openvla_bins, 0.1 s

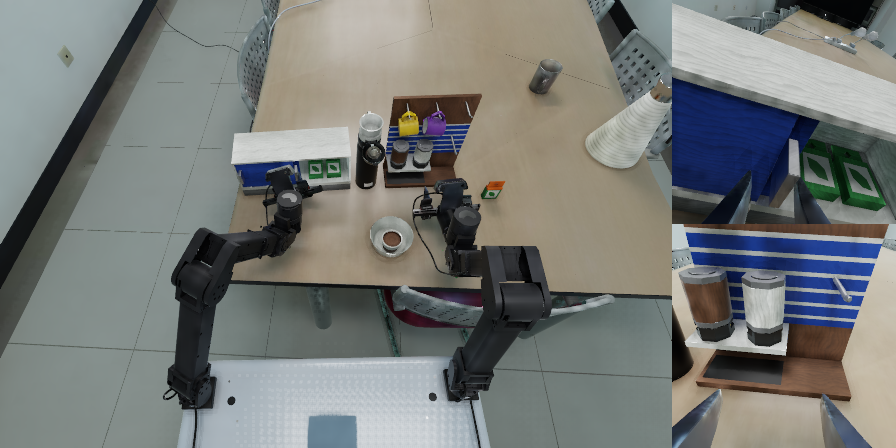R 280 -92 979, -8 -76 65, 100 -9 2, 62. L -120 -133 1025, -3 -76 65, 95 -22 -21, 27. Camera 921, -2 -50 -87

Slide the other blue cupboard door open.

128 128 128 128 128 128 181 132 128 127 128 128 127 80
